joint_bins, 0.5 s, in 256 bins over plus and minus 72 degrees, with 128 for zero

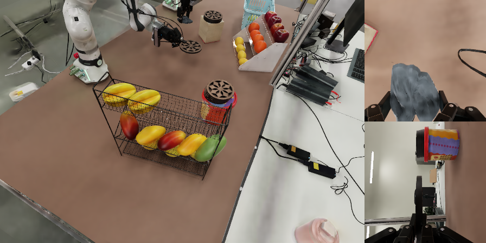R joints 52 30 22 -133 -100 82 -111, 390 -150 167, 98 -19 -1, -2 -3 -100, 10. L joints -31 9 -29 -125 4 133 -54, 281 59 185, -1 -2 -100, -15 -99 2, 75. Camera 855 -1143 871, -23 54 -81, 88 47 6

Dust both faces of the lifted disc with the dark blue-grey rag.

137 134 132 131 127 124 130 1 125 138 131 140 133 125 114 104
